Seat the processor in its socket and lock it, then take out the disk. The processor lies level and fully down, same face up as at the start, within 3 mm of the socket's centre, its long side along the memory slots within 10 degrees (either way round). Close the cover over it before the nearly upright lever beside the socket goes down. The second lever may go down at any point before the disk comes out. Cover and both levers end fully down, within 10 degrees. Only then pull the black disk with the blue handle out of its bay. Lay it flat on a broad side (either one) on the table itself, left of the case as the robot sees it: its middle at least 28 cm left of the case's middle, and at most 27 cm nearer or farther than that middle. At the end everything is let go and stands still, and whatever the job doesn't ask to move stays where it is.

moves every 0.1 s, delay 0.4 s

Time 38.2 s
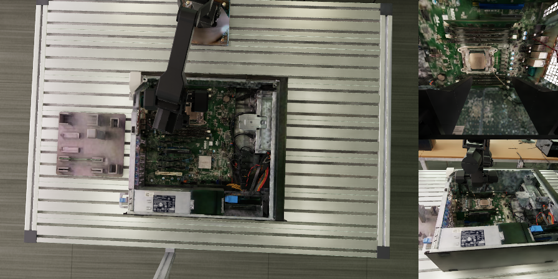C587 R476833291500600500400500505073

R515500500
R515500500
R511500500
R511501499500501500487
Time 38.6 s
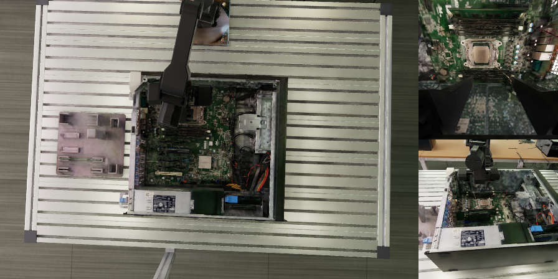C587 R479833295500600500400500504066

R512504499500501500487
R514505498
R514505498
R510504499
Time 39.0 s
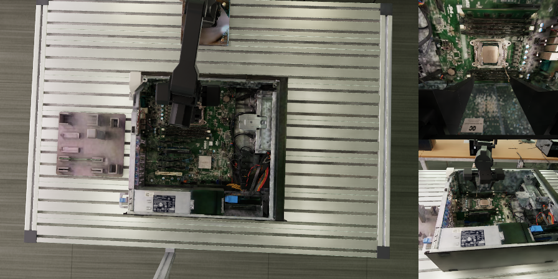C587 R485833295500600500400500504061

R508507499501500500486
R506510498500500500486
R507511498
R506510498500500500506
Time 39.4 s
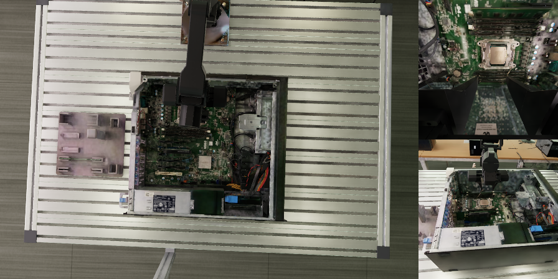C587 R490834294500600499400500505051

R505509499
R504507499
R503507499500500500494
R502507499500500500494
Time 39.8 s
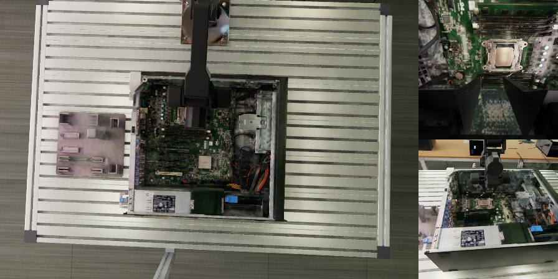C587 R492838294500600499400500505038

R501507499
R501506499
R501506499
R502506500
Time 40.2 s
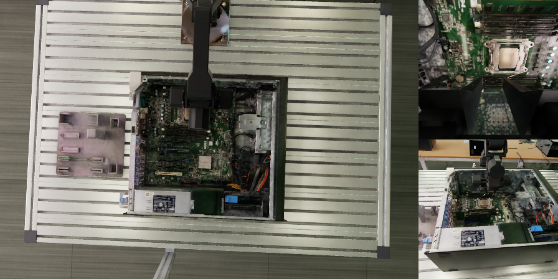C587 R494841293500600499400500505031

R501505499
R501503499
R500504500
R500504500
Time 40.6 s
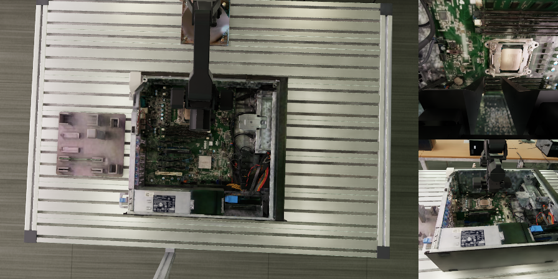C587 R494843293500600500400500505030

R501505500
R501504499
R501505500
R500505500
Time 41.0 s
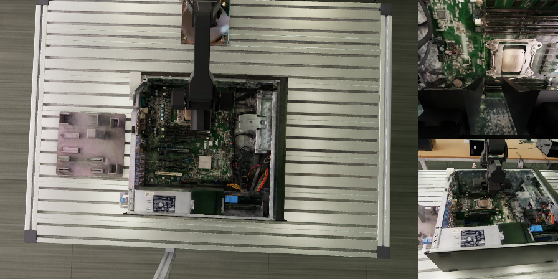C587 R495845293500600500400500505030

R500505500
R501505500
R500505500
R500503501
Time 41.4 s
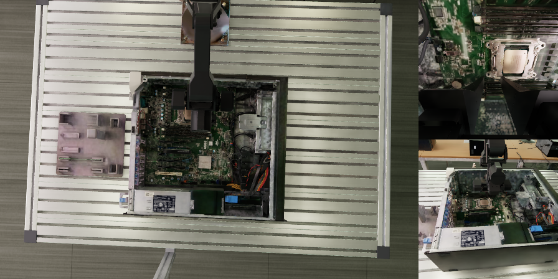C587 R495846293500600500400500505030

R501502501
R500502501
R500502501
hold
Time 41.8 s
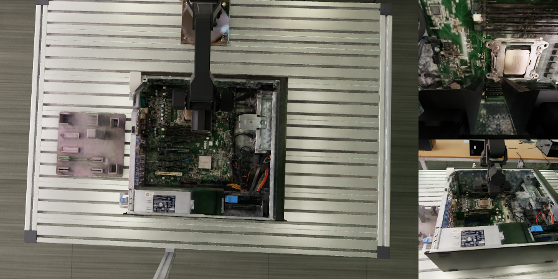C587 R495848293499600499400499505030

R500502501
R500502501
R500502501
hold
R500502501
hold
R500502501
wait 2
R500502501
R497490497499500500500
R492464491497500500500
R488441488494500500500
R490446493494500501500
R495474499
R499494500
hold
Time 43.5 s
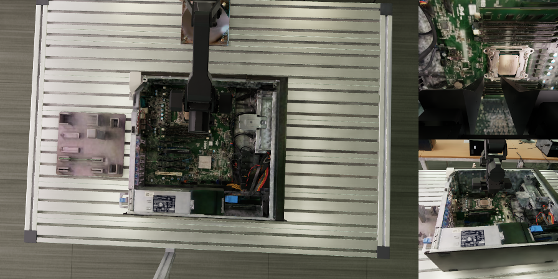C587 R493839290499600496400499505030

hold
hold
hold
hold
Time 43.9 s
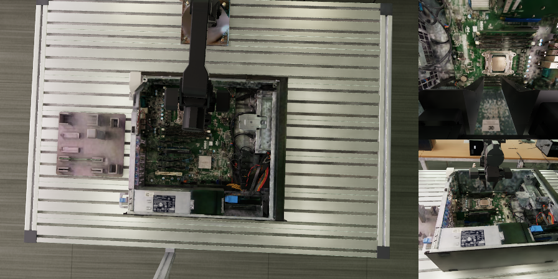C587 R491829289499600492400499505030

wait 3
R501499494499499500500
R504494476495499502500
R510486453489499503500
R518479433483499504500
R527475422479499504500
R538470416476499504500
R546466417475499501500
R552465422475500499500
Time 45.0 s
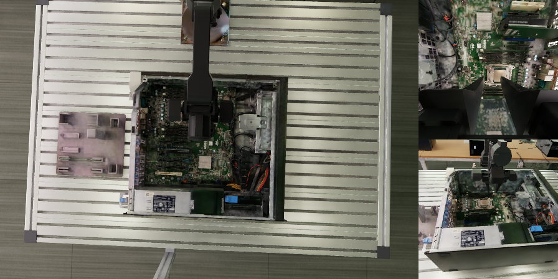C587 R494826276496598483400497504030

R554467434476500497500
R551471448480500496500
R542477464485500496500
R525484479491500497500
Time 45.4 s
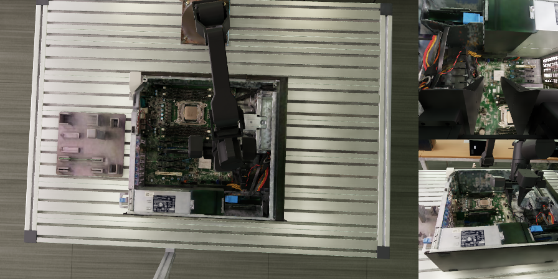C587 R510815243493588452400494504030

R510494491496500499500
R502499498
hold
hold
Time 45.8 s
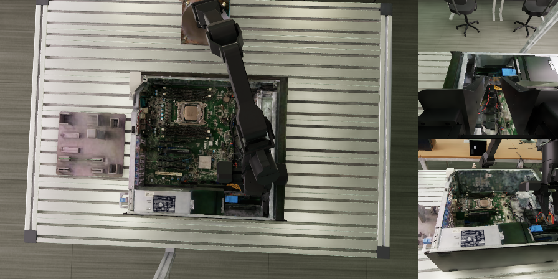C587 R528806224497573432400499504030

hold
R499503496500500500510
R498506493500500500510
R495508492
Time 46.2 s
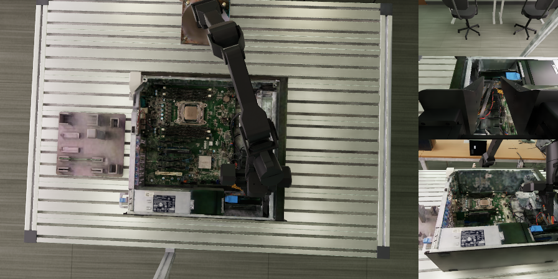C587 R530805222497572430400500505030

R496505492499500500508
R497505493499500500510
R498505493
R497506494
R499504496
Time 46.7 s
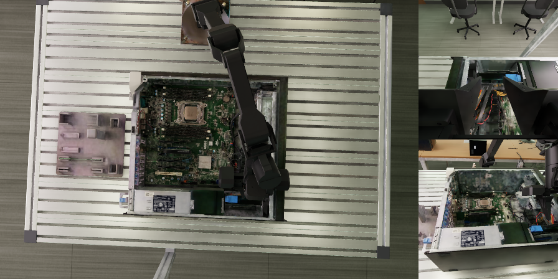C587 R528807220496572431400500505042

R499504498
R500504499
R500506499
R500505499
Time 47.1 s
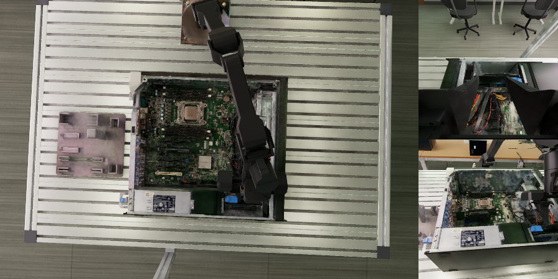C587 R527809218496571430400500505049

R499506499
R500506499
R501505500
R500505500
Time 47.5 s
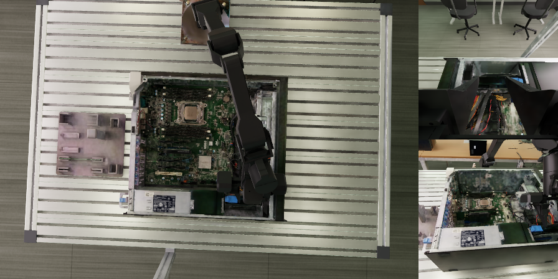C587 R527811217496571430400500505049

R499504500
R500502500
R500504500
R500504500
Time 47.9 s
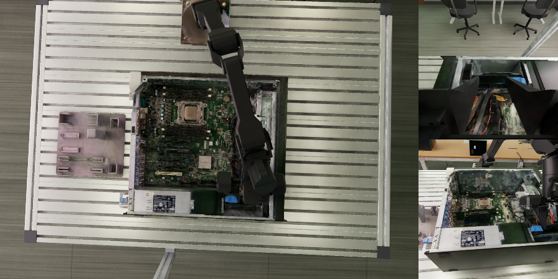C587 R527813217496571430400500505049

R500505500
R501504500
R500504500
R500504500
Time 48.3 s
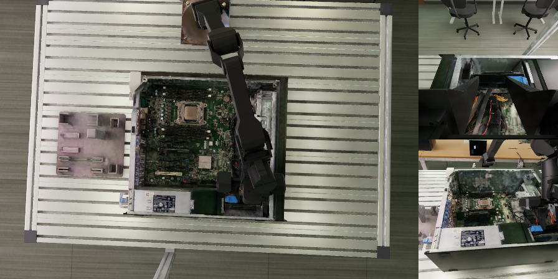C587 R527814217496571430400500505049

R500504500
R500502500
R500503501
R500502501
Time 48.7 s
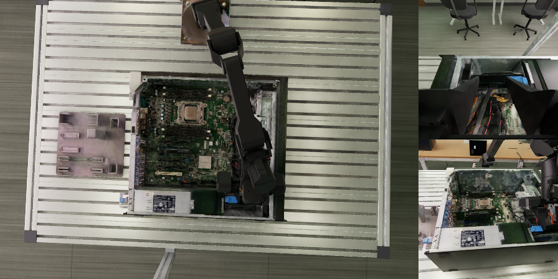C587 R527814217496571429400500505049

R500504500
hold
R500502500
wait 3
R500500500500500500537
R500502500501500500537
R499501500501500500528
R500501500500500500527
R500501500500500500527
R500502500500500500527
R500502500500500500527
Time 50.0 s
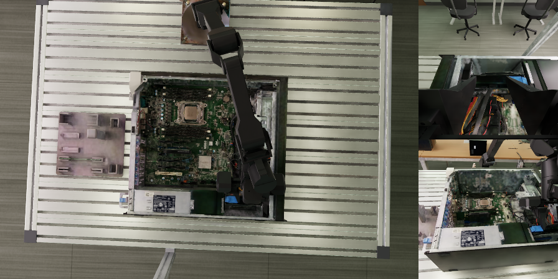C587 R527814217496571429400500505058

R500502501501500500527
R500501500501500500527
R500501500500500500527
R501501500500500500527
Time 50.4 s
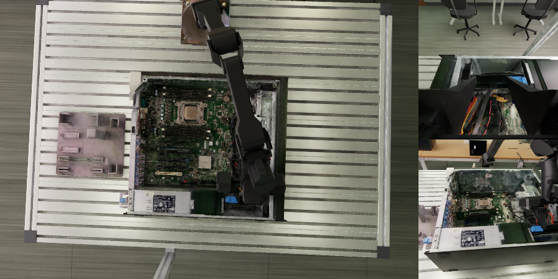C587 R527814217496571429400500505058

R500502500501500500527
R500501500501500500527
R500495500500500500527
R500488500499500500527
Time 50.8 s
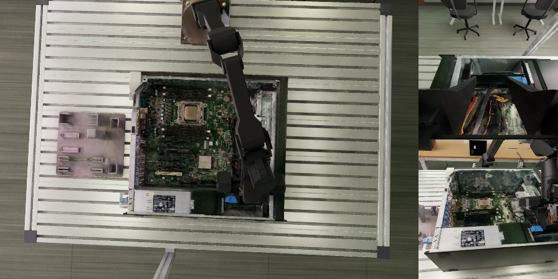C587 R527814217496571429400500505058

R500485500499500499527
R499482500498500499527
R501485500498500500526
R500481500498500500526
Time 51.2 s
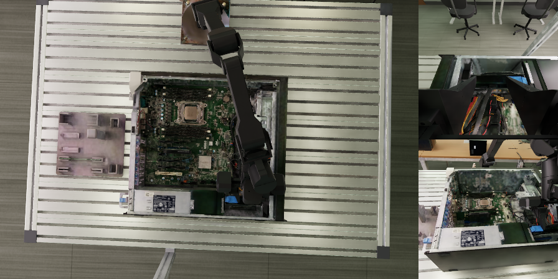C587 R527814217496571430400500505058

R501477500498500500526
R500475500498500499526
R499475500496500499526
R500476501496500500526
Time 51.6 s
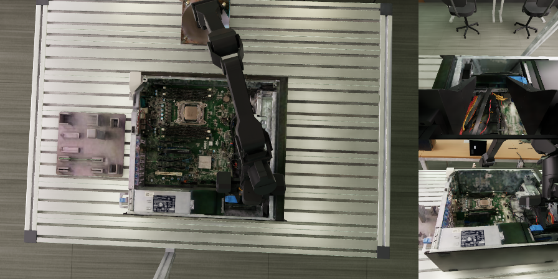C587 R527813217496572431400500505059

R500475501495500500526
R500474501495500500526
R500479500496500499526
R500477500495500499526
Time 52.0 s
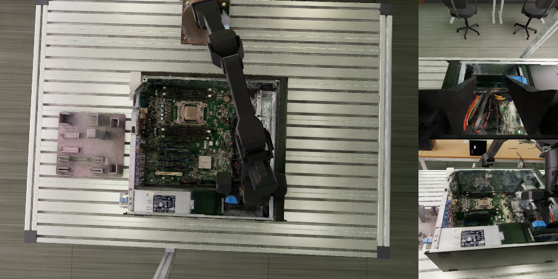C587 R527807217497572431400500505059

R500475501494500500526
R500474501494500500526
R500472501494500500526
R500473501494500499526
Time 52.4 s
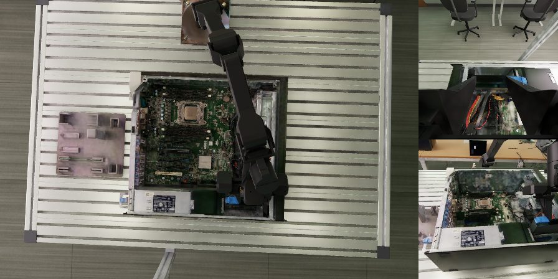C587 R527803217496571429400500505059

R499474501493500500526
R500474501493500500526
R499473501493500499526
R499472501493500499526
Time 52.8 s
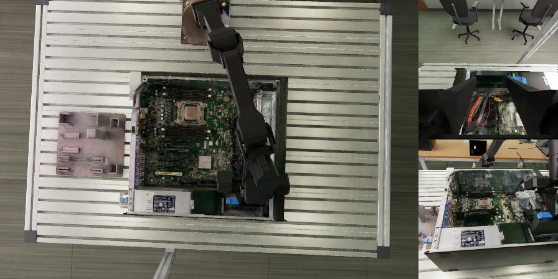C587 R527797217496568427400500505059

R499475501494500500526
R500475501493500500526
R499473501492500500526
R499472502492500499526
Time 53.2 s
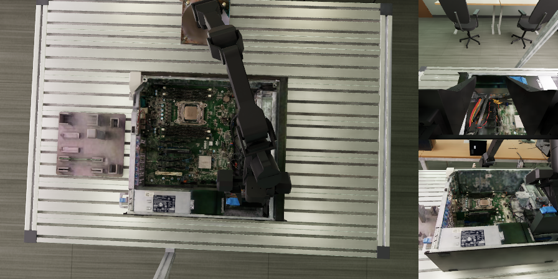C587 R527792217496564423400500505059

R499471501492501499526
R499473502493501500526
R499474502493500500526
R500473503493500500526
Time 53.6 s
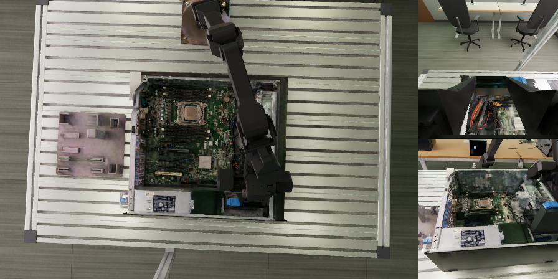C587 R527787217496560420400500504059

R499472504493500499526
R499471504492500499526
R499474504493500499526
R500476504494500500526
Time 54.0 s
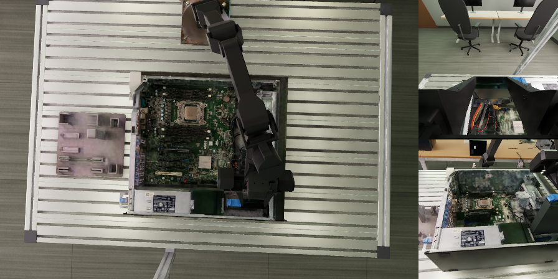C587 R527782217496556417400499505059

R499475506494500500526
R499475507494500500526
R498474507494501500526
R498477505495501500526
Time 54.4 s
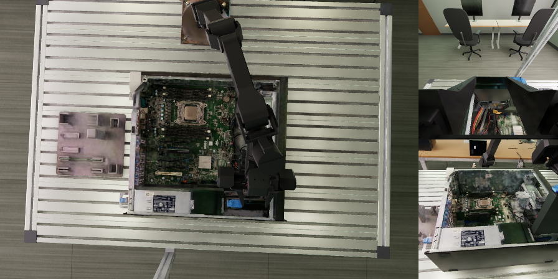C587 R527775218496550413400500505059

R499483504496500499526
R499487504497500499526
R498490502497500499526
R499488502497500500526
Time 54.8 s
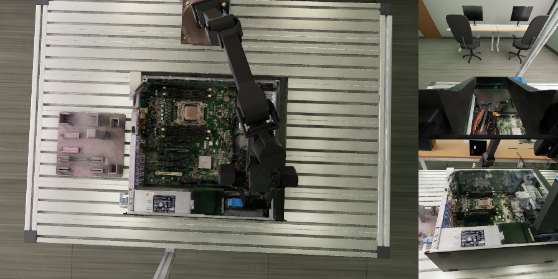C587 R527769219496546411400500505059

R499490502498500500526
R499488503497500499526
R499492502498500500526
R499496501499500500526
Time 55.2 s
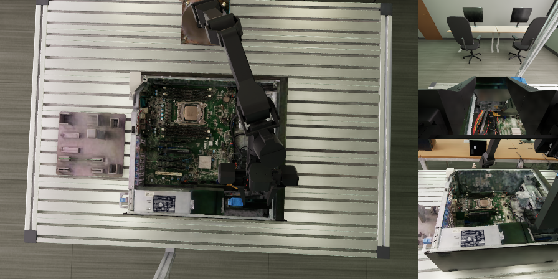C587 R527768219496545411400500504059

R500498500500500500526
R501500500500500500526
R501499500500500500526
R499500500500501500526
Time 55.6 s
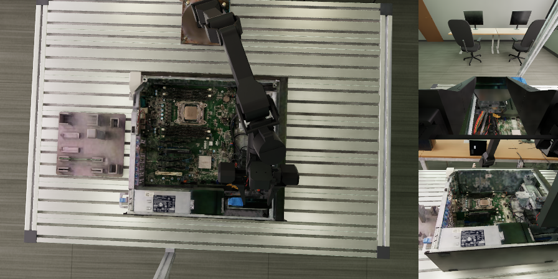C587 R527766220496543410400501504059

R499499501500500500526
R500501500500500500526
R500500500500500500526
R499500500500500500526
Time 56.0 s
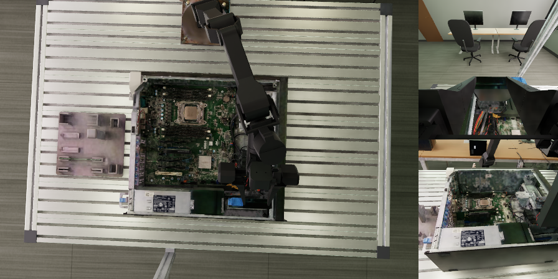C587 R527765220496543410400500505059

R500500500500500500526
R512500503500498500526
R538501512500494499526
R573503526501487500526
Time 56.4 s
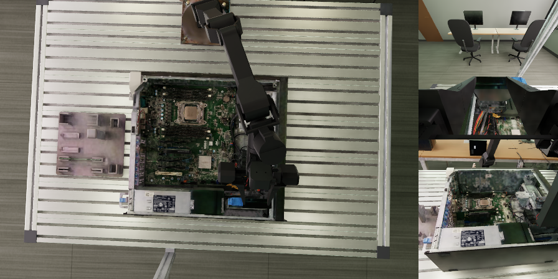C587 R527766220496543410400500505059

R598504541502482500526
R608502556502479500526
R604502566502479500526
R590502568502481500526
R568502560501485500526
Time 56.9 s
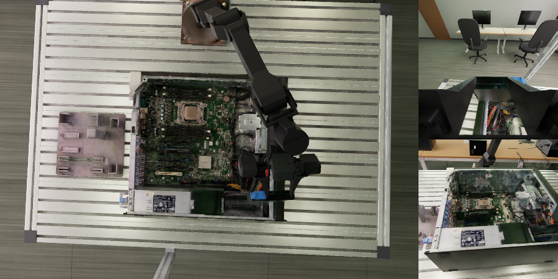C587 R547766227507544410400500493059

R540502539500491500526
R514501515500497500526
R501500501500500500526
R498500498500500500526
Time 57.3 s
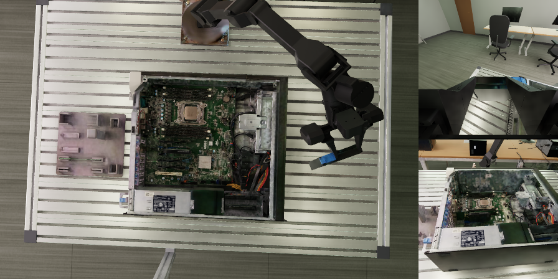C587 R587767253531546417406501465059

R500501499500500501526
R500500500500500500526
R501500501500500500526
R505506503501499500526
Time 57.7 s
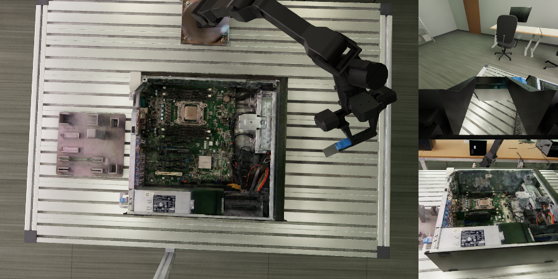C587 R593767260535546419408501460059

R520519509501496500526
R538538521502493501526
R551554533504490502526
R554564543504489502526
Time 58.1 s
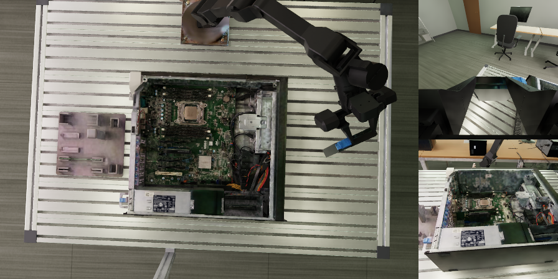C587 R594767260536546419408501460059

R549566549504489502526
R539563549504490503526
R526551543503492502526
R514532527501495501526
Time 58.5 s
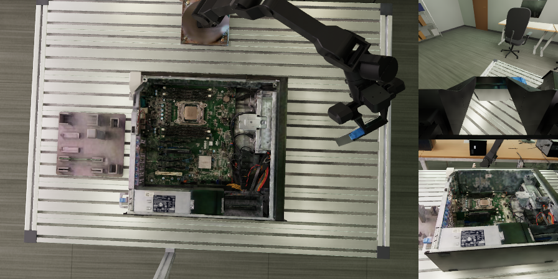C587 R609783270543550425413501451059

R505512511500498500526
R500501501500500500526
R500500499500500500526
R500499500500500500526
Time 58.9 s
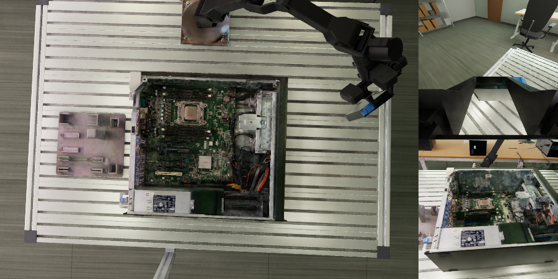C587 R623806289551555433420501440059

R500500500500500501526
R500500500500500500526
R500504500500500500526
R500507500500500500526
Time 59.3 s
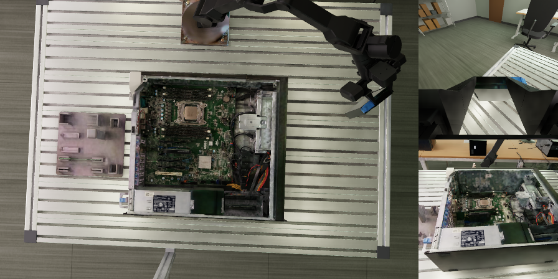C587 R623808291552554434421501439059

R500508499500500500526
R501507500500500500526
R501507500500500501526
R500507500500500501526
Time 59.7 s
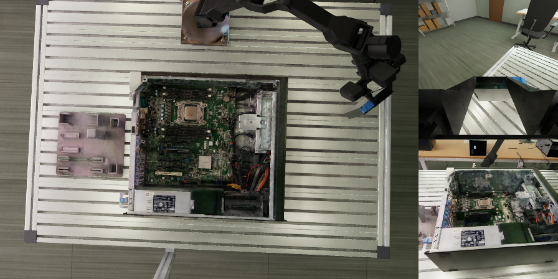C587 R623808291552554434421501439059

R500505500500500500526
R500506500500500500526
R500505500500500500526
R500505500500501501526
